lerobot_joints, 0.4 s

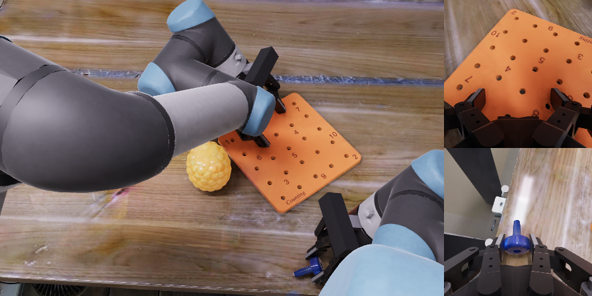R joints -205 -91 143 -125 -70 -131, 333 -165 37, -10 43 -90, 98 22 0, 32. L joints -208 -44 86 -135 -128 83, 625 -92 22, -23 -57 -79, -93 37 0, 85. Camera 6 -17 881, 55 2 -84, 4 -100 0
{"right_j1.pos": -205.3, "right_j2.pos": -90.8, "right_j3.pos": 142.6, "right_j4.pos": -124.9, "right_j5.pos": -69.6, "right_j6.pos": -130.9, "right_grip.pos": 37, "left_j1.pos": -207.6, "left_j2.pos": -44.5, "left_j3.pos": 85.7, "left_j4.pos": -135.4, "left_j5.pos": -127.9, "left_j6.pos": 82.6, "left_grip.pos": 100}

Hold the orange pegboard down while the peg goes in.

{"right_j1.pos": -200.2, "right_j2.pos": -94.1, "right_j3.pos": 140.1, "right_j4.pos": -122.9, "right_j5.pos": -75.6, "right_j6.pos": -132.9, "right_grip.pos": 1, "left_j1.pos": -207.6, "left_j2.pos": -44.5, "left_j3.pos": 85.7, "left_j4.pos": -135.4, "left_j5.pos": -127.9, "left_j6.pos": 82.6, "left_grip.pos": 100}
